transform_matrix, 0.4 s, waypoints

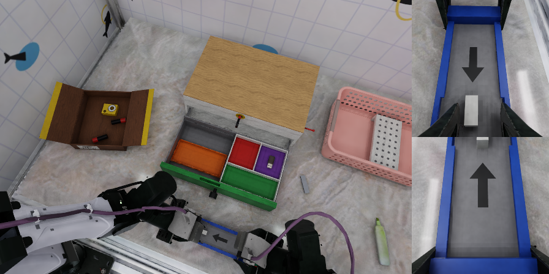R 172 -85 28, 0 71 -70, 100 0 0, 62. L 167 32 44, -3 -82 -57, -100 1 4, 31. Camera 144 0 753, 36 14 -92, 35 -94 0
right matrix: 0.001 1.000 -0.002 0.172 0.705 0.001 0.709 -0.085 0.709 -0.002 -0.705 0.028; gripper: 0.062
left matrix: 0.025 -0.999 -0.030 0.167 -0.568 0.010 -0.823 0.032 0.823 0.037 -0.567 0.044; gripper: 0.031

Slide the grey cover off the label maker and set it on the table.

right matrix: -0.001 1.000 -0.002 0.172 0.705 0.002 0.709 -0.085 0.709 -0.001 -0.705 0.028; gripper: 0.048
left matrix: 0.004 -1.000 -0.007 0.172 -0.558 0.003 -0.830 0.028 0.830 0.007 -0.558 0.042; gripper: 0.030
